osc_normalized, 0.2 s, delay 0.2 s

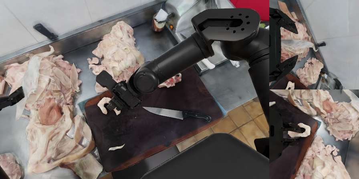R 408 54 58, 27 26 -92, 46 -88 -12, 16. L 601 378 216, 68 -42 -60, -54 -84 -2, 95. Camera 173 46 807, 32 -15 -94, -42 -91 0

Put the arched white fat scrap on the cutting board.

[0.003, 0.000, 0.002, 0.000, 0.000, 0.000, -0.15, 0.000, 0.000, 0.000, 0.000, 0.000, 0.000, -1.00]
